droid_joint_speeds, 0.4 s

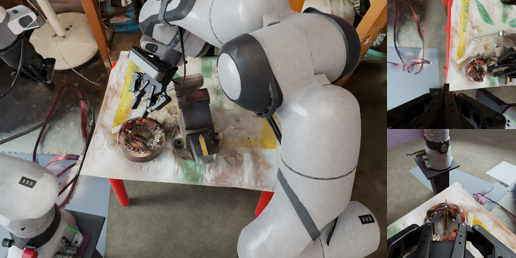R joints 25 24 11 -112 40 114 -134, 359 136 148, -54 40 -74, 57 82 3, 41. L joints -5 -41 25 -158 -1 118 5, 321 361 250, 5 -30 -95, 17 -94 30, 0. Camera -225 -139 993, 54 11 -83, 19 -98 0

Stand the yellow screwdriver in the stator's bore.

[-0.01, -0.04, 0.01, 0.01, -0.01, -0.04, 0.03, 0.38, 0.00, 0.00, 0.00, 0.00, 0.00, 0.00, 0.00, 1.00]
